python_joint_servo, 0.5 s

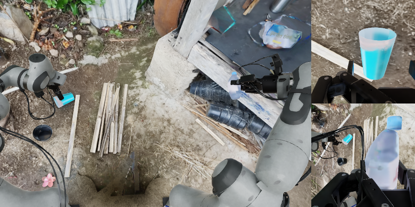R joints -29 -7 -16 -97 48 78 152, 463 -490 559, 37 68 -63, -1 -67 -74, 49. L joints -128 -52 122 -94 48 118 39, 678 383 109, 2 -2 -100, 84 54 1, 86. Camera 5 11 1241, 47 -17 -87, -8 -98 15
right.servo_j([-0.514, -0.120, -0.272, -1.698, 0.841, 1.357, 2.654])
right.gripper.move(0.049)
left.servo_j([-2.228, -0.902, 2.129, -1.636, 0.832, 2.059, 0.683])
left.gripper.move(0.086)

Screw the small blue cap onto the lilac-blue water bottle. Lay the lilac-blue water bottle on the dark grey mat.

right.servo_j([-0.589, 0.060, -0.360, -1.441, 0.816, 1.461, 2.725])
right.gripper.move(0.008)
left.servo_j([-2.230, -0.899, 2.133, -1.636, 0.829, 2.059, 0.685])
left.gripper.move(0.087)
